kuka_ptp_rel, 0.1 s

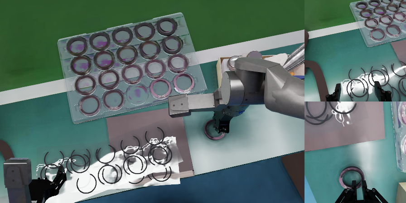R joints 97 42 -127 -94 49 44 35, 417 -207 34, 3 5 -100, 98 -21 2, 11. L joints 29 23 -1 -133 -22 52 3, 378 233 81, 75 -17 -65, -21 -98 0, 69. Camera 169 20 998, 33 -8 -94, -22 -97 0

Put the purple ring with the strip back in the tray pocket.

R: PTP_REL {A1 0.13, A2 1.66, A3 -0.01, A4 -1.55, A5 -0.47, A6 -0.85, A7 -1.00}
R: GRIP(10.1)
L: GRIP(70.2)
